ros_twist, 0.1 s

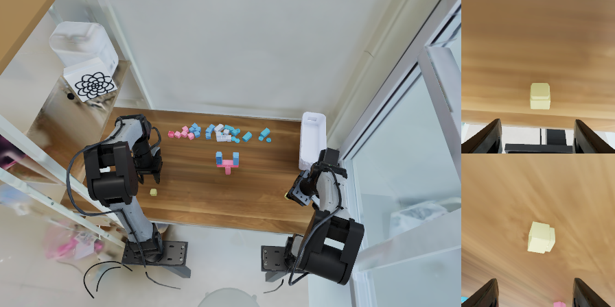R 221 -233 67, 22 31 -92, -85 53 -3, 53. L 237 279 65, -34 -2 -94, 6 -100 0, 54. Camera -138 -39 943, 49 3 -87, 5 -100 -1

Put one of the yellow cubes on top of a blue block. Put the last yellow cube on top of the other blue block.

right_twist: {linear: {x: 0.014, y: 0.011, z: -0.123}, angular: {x: -0.02, y: 0.00, z: -0.03}}
right_gripper: {position: 0.054}
left_twist: {linear: {x: -0.017, y: 0.000, z: -0.115}, angular: {x: 0.01, y: 0.01, z: -0.05}}
left_gripper: {position: 0.054}
